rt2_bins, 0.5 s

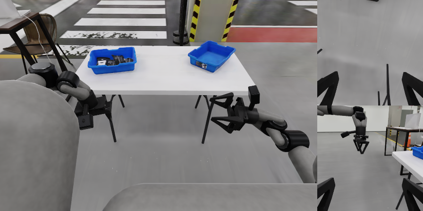R 430 -129 229, 17 98 8, 99 -17 0, 89. L 445 291 143, -7 -12 -99, -17 98 -10, 84. Base. Camera 64 58 623, 70 0 -72, 0 -100 0

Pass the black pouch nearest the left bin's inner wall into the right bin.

0 128 128 128 128 128 128 3 128 128 128 128 128 127 17 144 128 128
